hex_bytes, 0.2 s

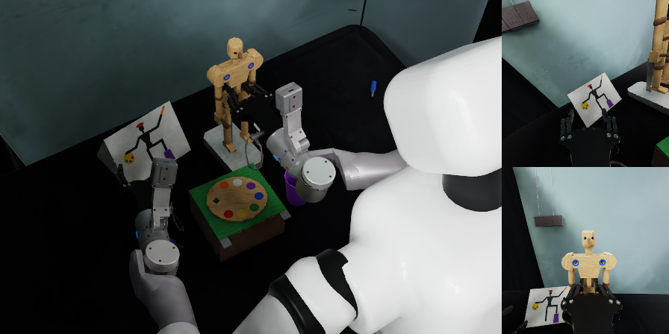R -22 883 902, -57 -15 81, 82 -1 58, 23. L -226 1024 795, -27 16 95, 93 30 21, 72. Camera 1118, 1 79 62, 100 -1 0

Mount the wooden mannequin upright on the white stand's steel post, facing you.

7AC80B7EE7F97FD806D55800800800800800800000
